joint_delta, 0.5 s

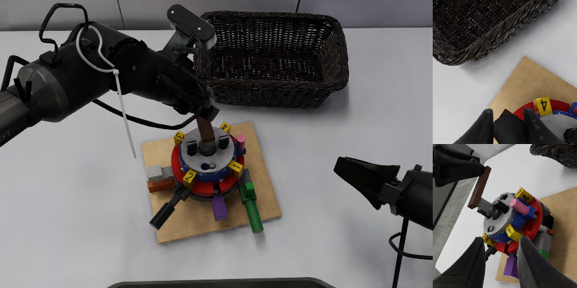R joints -14 63 -18 91 64 -77, 235 -173 207, 58 77 -26, 40 -55 -74, 24. L joints -34 98 -80 -5 42 15, 368 30 195, 41 -39 -82, -69 -72 0, 18. Camera -9 9 698, 50 -1 -87, -1 -100 1

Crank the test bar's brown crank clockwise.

R500500500500500500501 L482521477514504473482
